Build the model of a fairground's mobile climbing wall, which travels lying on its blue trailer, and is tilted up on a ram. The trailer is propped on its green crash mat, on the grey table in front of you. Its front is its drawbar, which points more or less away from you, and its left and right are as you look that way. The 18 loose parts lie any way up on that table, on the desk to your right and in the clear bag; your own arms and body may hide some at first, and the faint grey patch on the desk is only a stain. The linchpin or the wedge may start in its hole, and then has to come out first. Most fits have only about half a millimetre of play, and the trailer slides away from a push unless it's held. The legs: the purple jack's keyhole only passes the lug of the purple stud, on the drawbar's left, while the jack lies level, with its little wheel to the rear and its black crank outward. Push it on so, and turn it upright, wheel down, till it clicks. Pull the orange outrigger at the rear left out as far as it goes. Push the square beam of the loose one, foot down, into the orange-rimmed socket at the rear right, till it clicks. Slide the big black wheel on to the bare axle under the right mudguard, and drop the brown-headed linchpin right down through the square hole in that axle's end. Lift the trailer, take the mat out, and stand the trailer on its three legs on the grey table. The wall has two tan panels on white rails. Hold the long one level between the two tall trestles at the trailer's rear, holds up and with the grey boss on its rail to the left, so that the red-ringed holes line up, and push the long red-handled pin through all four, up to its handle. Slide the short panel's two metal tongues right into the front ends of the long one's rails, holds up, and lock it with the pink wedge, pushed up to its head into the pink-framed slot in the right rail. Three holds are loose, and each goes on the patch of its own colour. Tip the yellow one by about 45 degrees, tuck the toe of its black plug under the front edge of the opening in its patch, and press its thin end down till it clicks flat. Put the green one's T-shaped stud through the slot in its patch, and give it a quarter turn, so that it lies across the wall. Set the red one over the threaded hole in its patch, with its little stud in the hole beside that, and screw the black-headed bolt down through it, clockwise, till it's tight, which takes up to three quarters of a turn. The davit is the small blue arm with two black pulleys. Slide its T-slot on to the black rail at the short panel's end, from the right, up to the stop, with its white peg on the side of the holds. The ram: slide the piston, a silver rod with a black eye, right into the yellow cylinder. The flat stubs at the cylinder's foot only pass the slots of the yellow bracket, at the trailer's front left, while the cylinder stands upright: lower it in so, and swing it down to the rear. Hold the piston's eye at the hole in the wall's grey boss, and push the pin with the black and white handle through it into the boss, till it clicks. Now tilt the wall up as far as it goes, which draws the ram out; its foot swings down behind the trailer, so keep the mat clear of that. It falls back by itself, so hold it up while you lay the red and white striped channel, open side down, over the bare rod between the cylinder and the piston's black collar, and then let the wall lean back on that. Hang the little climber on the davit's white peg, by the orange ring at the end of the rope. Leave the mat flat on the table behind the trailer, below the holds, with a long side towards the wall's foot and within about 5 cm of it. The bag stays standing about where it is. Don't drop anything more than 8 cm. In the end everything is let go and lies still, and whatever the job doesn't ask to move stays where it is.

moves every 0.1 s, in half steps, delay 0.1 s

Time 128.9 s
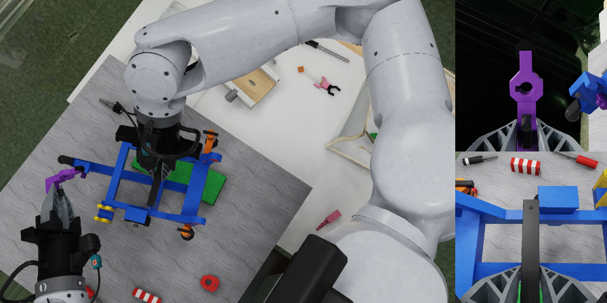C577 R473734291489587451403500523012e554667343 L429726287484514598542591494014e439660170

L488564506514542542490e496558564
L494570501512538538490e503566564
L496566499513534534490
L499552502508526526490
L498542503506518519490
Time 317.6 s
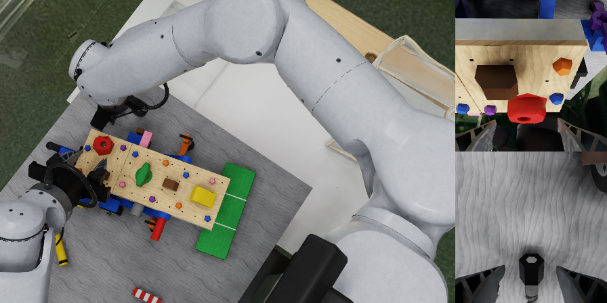C577 R446772336488599506454500411037e515660328 L443738305524572565406501533046e437669187

R500508500
hold
hold
R500502500500500500464
R500502500500500500464
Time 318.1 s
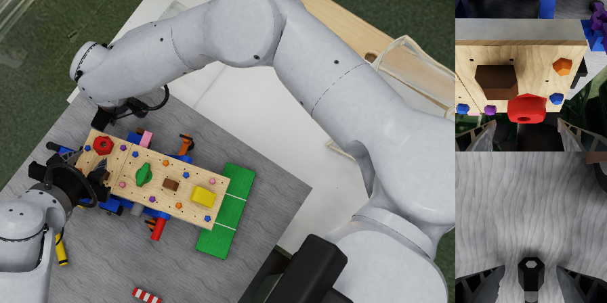C577 R446773336488599506453500411022e514661328 L443738305524572565406501533046e437669187

R500500500500500500478
R500500500500500500484
R500500500500500500484
R500500500500500500484
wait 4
R500486500 L504494495503490490500
R500470500 L504488491504480481500
R498446499496504499490 L503484482507468470500
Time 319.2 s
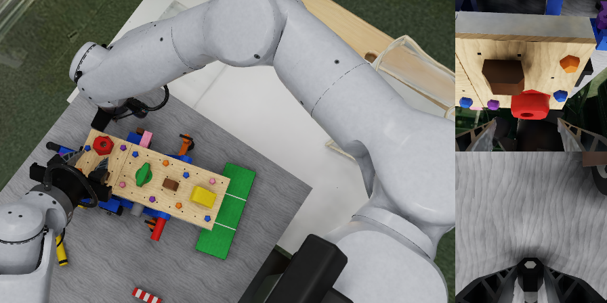C577 R446771335488599506454500411017e514660328 L444737304524570567404506528046e438670185

R498432499491508499490 L507478480510462463500
R496426492478520496490 L509480474508456454500
R496428485466532493490 L509478474509452450500
R493428485460538491490 L508484471503452448495
R493428483458540490490 L509490470499452447495
